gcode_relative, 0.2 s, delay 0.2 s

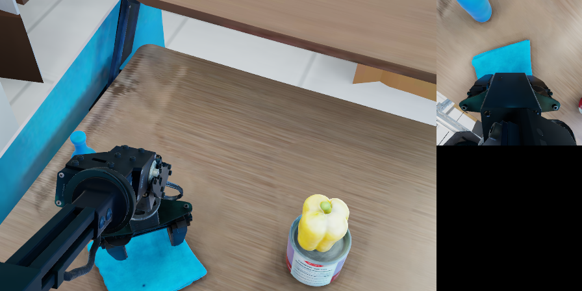R 242 78 43, 11 9 -99, 70 -71 1, 49. Camera 7 -127 572, 57 29 -77, 45 -89 0

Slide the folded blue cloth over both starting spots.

G91 G1 X3.9 Y-1.8 Z-3.7 A-0.1 B0.2 C0.1 S49.6
